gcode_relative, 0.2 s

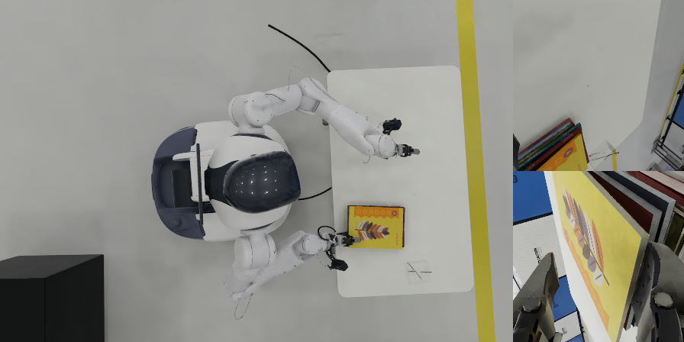R 418 -249 82, 88 -2 -47, -47 1 -88, 57. L 616 102 158, 67 -6 -74, 74 -6 67, 125. Camera 2 -28 2010, 1 4 -100, 100 -3 1

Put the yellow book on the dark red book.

T1 G91 G1 X8.8 Y-0.4 Z2.6 A0.4 B8.8 C-1.2 S89.7
T2 G91 G1 X0.0 Y0.0 Z0.0 A0.0 B0.0 C0.0 S125.6
